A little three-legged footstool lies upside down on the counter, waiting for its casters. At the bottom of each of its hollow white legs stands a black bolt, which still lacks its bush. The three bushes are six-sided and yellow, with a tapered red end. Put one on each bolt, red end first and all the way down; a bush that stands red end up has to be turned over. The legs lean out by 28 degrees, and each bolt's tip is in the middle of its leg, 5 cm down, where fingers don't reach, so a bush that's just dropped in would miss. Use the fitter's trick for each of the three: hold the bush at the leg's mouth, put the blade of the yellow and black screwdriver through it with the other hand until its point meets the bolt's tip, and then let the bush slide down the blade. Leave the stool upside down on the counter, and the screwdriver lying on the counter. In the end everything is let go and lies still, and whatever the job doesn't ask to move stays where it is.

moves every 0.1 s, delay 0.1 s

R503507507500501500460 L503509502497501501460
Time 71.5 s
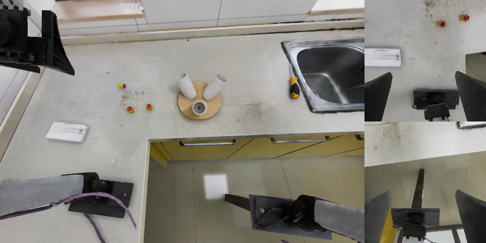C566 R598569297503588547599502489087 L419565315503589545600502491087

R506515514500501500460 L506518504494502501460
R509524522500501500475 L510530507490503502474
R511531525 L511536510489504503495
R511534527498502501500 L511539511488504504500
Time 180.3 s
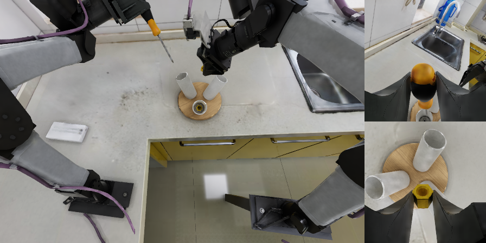C566 R513594338434570525525488596024 L472559367588487546537458417032

R474498516491502519490
R474501520493501520490
R476504522493501519490
R478511519490500518490
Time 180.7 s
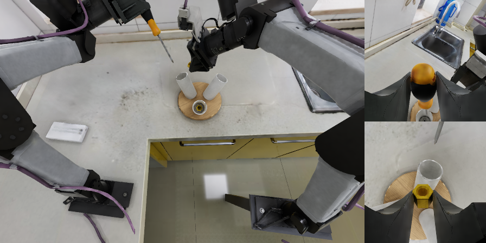C566 R503598345423559523528500596024 L472559367588487546537458417032

R480512518490499518490
R482507516491499517490
R484502510493499513490
R486497506496498509490
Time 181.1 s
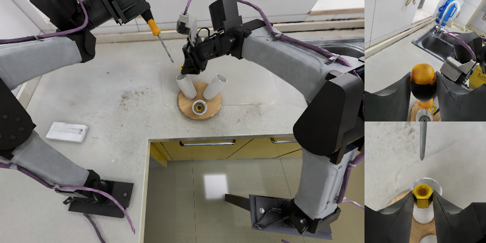C566 R496608350415550518528513595024 L472559367588487546537458417032

R487494505499498507490
R489491506501498506490
R489492505501498506490
R489491504501498505490
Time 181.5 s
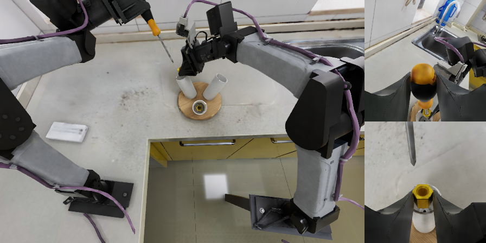C566 R493611352413547517529518594024 L472559367588487546537458417032

R488491502501498504490
R487492501502498504490
R487492502503497504490
R490492502502498503490
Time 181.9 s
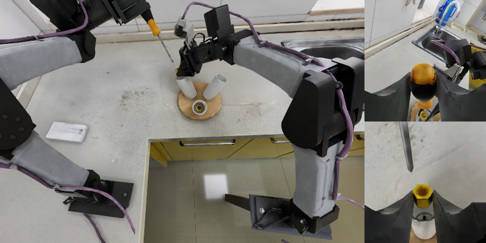C566 R491612352413545517528519594024 L472559367588487546537458417032

R493493502501498503490
R494490503502498503490
R495487503503498503490
R495486503503498503490
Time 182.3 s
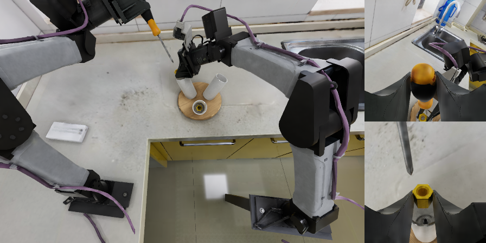C566 R490614352413546516528520594024 L472559367588487546537458417032

R495486503503498503490
R496489501503498503490
R497494500
R498498499
